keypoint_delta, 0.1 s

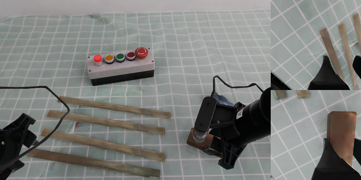R 154 466 203, -28 95 14, 45 0 89, 38. L -238 426 170, 2 94 33, 55 -29 78, 42. Camera 517, -3 80 60, 100 3 0

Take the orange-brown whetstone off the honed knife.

R536498503500498503492499493 L501508524488517469508502464
